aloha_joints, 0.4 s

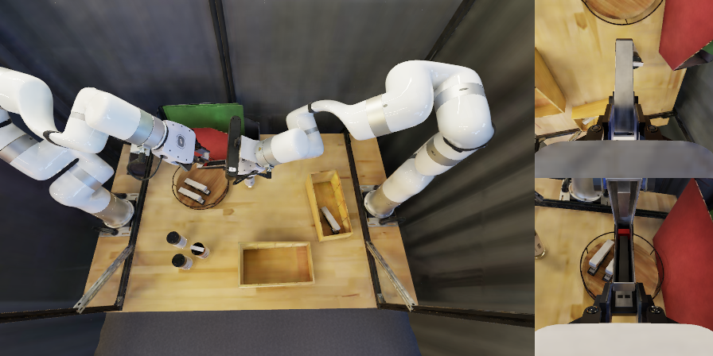R joints 129 0 -138 51 -42 6 31, 64 55 280, 18 70 -70, 98 -7 18, 23. L joints -38 -43 29 45 37 59 164, 52 119 366, 13 -47 -87, 98 -5 18, 21. Camera -328 -60 1002, 43 -1 -90, -4 -100 0
[-0.660, -0.751, 0.511, 0.784, 0.651, 1.028, 2.859, 0.24, 2.252, 0.007, -2.413, 0.881, -0.730, 0.106, 0.533, 0.25]

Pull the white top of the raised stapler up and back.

[-0.535, -1.143, 0.438, 0.476, 0.767, 0.927, 2.833, 0.20, 2.251, 0.007, -2.413, 0.880, -0.731, 0.107, 0.534, 0.00]
